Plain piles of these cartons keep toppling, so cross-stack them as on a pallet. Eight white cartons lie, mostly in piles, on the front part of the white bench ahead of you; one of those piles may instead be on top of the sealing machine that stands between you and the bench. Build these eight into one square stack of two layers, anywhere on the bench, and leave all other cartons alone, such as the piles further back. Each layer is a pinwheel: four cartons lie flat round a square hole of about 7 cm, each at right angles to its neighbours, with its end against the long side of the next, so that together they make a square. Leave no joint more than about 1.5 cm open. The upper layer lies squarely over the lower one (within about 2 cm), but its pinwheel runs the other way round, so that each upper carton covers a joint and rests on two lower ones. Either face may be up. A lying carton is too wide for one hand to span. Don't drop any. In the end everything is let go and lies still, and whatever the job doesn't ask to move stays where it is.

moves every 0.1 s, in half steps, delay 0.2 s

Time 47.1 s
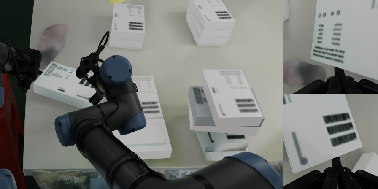C543 R492718478486581557555459572000 L440718495537574557488564424001

R492494499 L513490498
R492494499 L513492498
R492496499 L513492500
R492496499 L513492500
R492496499 L513492500
R494496500 L513496498
R494496500 L513496498
R494496500 L513496498
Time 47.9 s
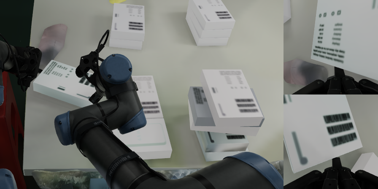C543 R492718478486581557555459572000 L440717495537574557488564424001

R494496500 L513494498
R494496500 L513494498
R498496506500490500500 L513496487500494500500
R502496511500482500500 L513496475500484500500
R506496515500476500500 L515494467500478500500
R506504515500476500500 L517488468503478499500
R506504515500474500500 L517490468503478499500
R504504514499476502500 L517492470503478499500
R502504513499476502500 L519492470500478500500
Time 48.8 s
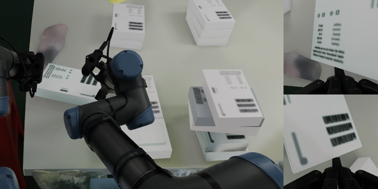C543 R494717481477581554541458581000 L441718488526573563502565424001

R500506513499476502500 L519492470500478500500
R500506513500476500500 L521492469500480500500
R500506513500476500500 L521492471500480500500
R500506513500476500500 L522492472500480500500
R498512512497476501500 L522498472503480499500
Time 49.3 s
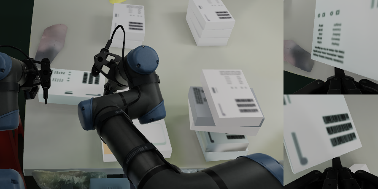C543 R496718484469581550528458586000 L442718482515574566514564425001

R497516509497480501500 L522504474503484499500
R494526506499488502500 L519512483503490499500
R493530502500494500500 L515516493
R492530499 L513516498
R492528497 L515522499
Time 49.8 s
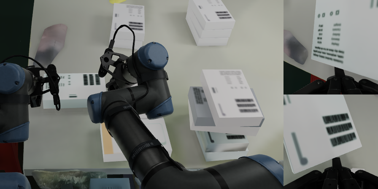C543 R496721486463581545517458589000 L443721478507573568524565428001

R500522500 L507516498
R508518501 L499510497
R508500501 L499504497
R506484500
R506472502
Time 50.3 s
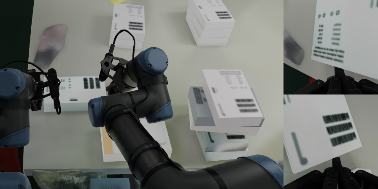C543 R497724486462581545517458589000 L443723478508573568523565428001

R503462503
R504468501
R504476501 L510500501
R504482501 L522498503
R501484503 L534498505
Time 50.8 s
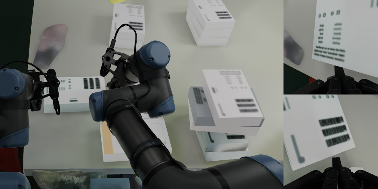C543 R497718486462581545517459590000 L443723478508573568523565428001

R502482501 L538500507
R502482501 L536502506
R502482501 L536502506
R501484503 L532502505
R501490503 L526500505
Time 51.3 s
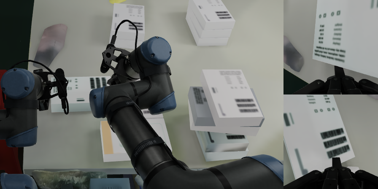C543 R498715486462581545517459590000 L450723479508573568523565428001

R502494501 L520500503
L506496500
L496492499
R502492501 L492480499
R502482501 L494466500
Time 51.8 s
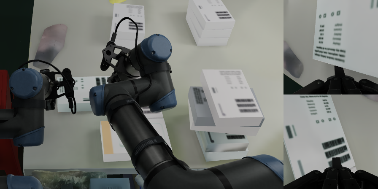C543 R497713486462581545517459589000 L453723479508573568523565427001

R502474501 L500460500
R501470503 L500458500
R501472503 L500460500
R501472503 L499458502
R502472501 L499460502
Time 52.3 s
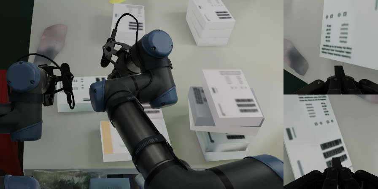C543 R497709486462581545517459590000 L452717479508573568523565427001

R502472501 L499460502
R502472501 L498460499
R502472501 L498458499
R502472501 L498458499
R502472501 L500458500
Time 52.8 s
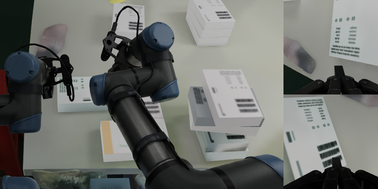C543 R497704486462581544517459590000 L452709479508573568523565427001

R502472501 L500460500
R502472501 L500460500
R502472501 L500460500
R501472503 L500458500
R501472503 L500458500
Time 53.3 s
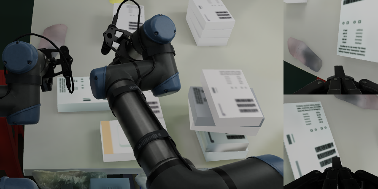C543 R497698486462581545517459590000 L452702479508573568523565427001

R502470501 L497458501
R502474501 L498460499
R502470501 L498458499
R502472501 L500460500
R502474501 L500458500
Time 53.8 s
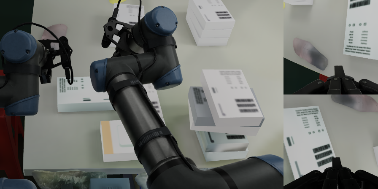C543 R497692486462581545517459589000 L452694479508573568523565427001

R502472501 L500460500
R502472501 L500458500
R502474501 L498460499
R502472501 L498460499
R502472501 L498460499
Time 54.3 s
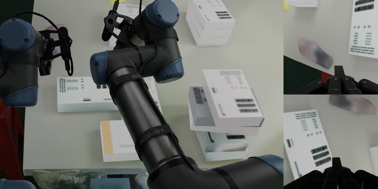C543 R497687486462581544517459590000 L452687479508573568523565427001

R502476501 L500458500
R502482501 L501470498
R501490503 L501482498
L500494500
L500494500
